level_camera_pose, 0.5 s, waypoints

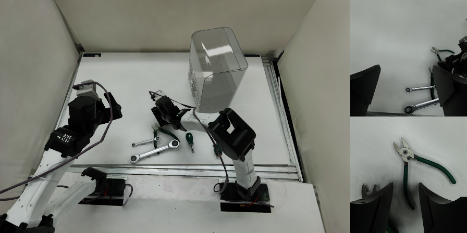R -69 887 475, -41 70 58, 81 -1 58, 41. L -270 667 395, -1 49 87, 97 -22 13, 87. Camera 913, -1 88 47, 100 1 0
R483722369459570558581499558041 L433667349499549587597478513087

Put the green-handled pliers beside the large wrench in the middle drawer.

R483723368458571557581500559041
